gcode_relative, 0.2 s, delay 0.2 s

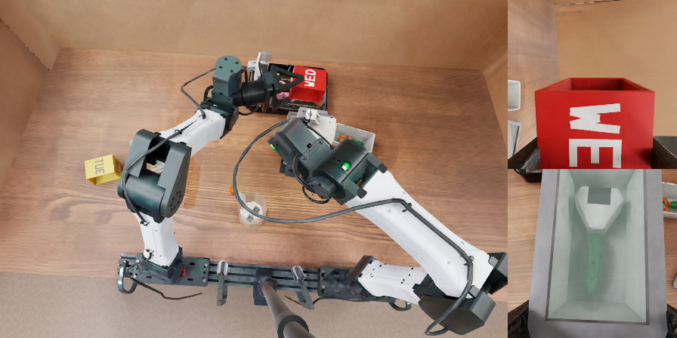R 252 -74 267, 56 -7 -82, -11 -99 1, 70. L 448 -49 257, 27 -96 -5, -4 -6 100, 55. Camera -19 39 858, 37 1 -93, 6 -100 1

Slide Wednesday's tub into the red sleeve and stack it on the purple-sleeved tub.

T1 G91 G1 X0.0 Y0.0 Z0.0 A0.0 B0.0 C0.0 S30.2
T2 G91 G1 X-5.7 Y-1.4 Z-0.8 A-0.7 B0.4 C-0.1 S14.0
